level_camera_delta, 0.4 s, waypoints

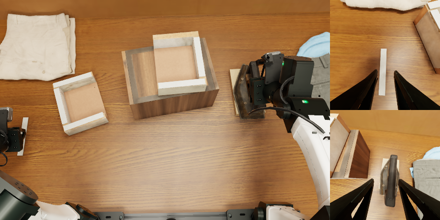R 264 724 353, -11 76 65, 99 1 17, 54. L -476 852 241, 0 84 55, 100 -2 3, 36. Camera 907, -1 94 35, 100 1 0

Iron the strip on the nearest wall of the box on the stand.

R516514500496512498501 L500500500500500500499
